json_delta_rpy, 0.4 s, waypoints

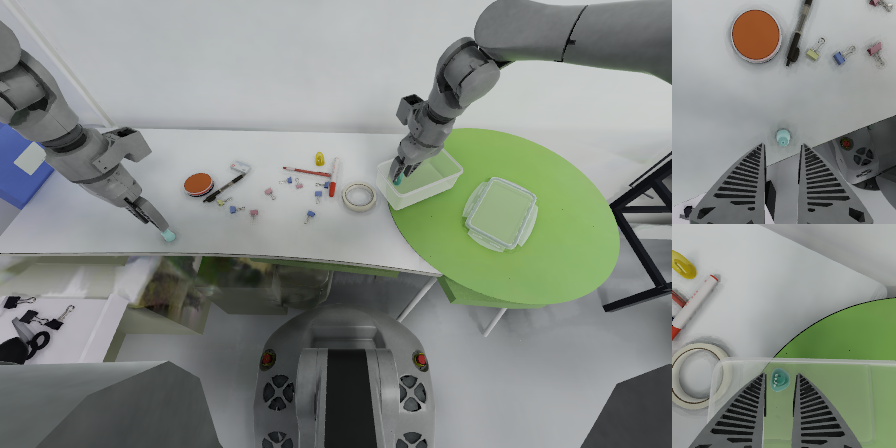R 573 -153 43, 22 10 -97, 44 -90 0, 37. L 391 453 77, 0 0 -100, -42 -91 0, 46. Base. Head 0 57. Camera 45 25 608, 54 0 -84, 0 -100 0

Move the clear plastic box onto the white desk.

{"right": {"position": {"x": 7.7, "y": -3.8, "z": 66.0}, "rotation": {"roll": -1.3, "pitch": 0.2, "yaw": 9.7}, "grip": 0.32}, "left": {"position": {"x": 0.1, "y": 0.1, "z": 0.2}, "rotation": {"roll": 0.0, "pitch": -0.1, "yaw": 0.0}}}
